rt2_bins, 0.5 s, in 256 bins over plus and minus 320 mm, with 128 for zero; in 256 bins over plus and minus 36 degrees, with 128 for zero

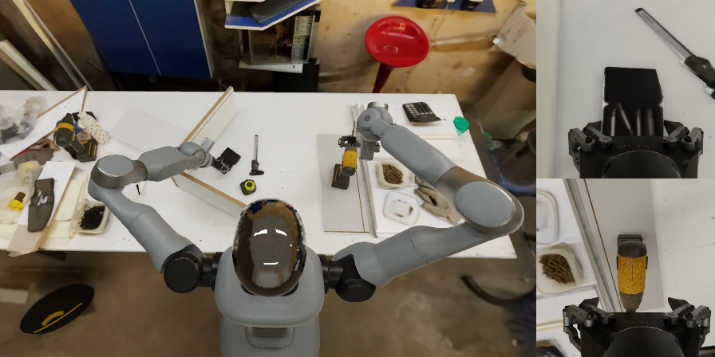R 486 -315 296, 33 -7 -94, 21 98 0, 102. L 580 242 10, 38 -27 -88, -59 -81 0, 92. Camera -143 -5 1230, 47 2 -88, 2 -100 -1

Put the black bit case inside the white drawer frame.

0 128 128 128 128 128 128 0 128 128 128 128 128 128 0
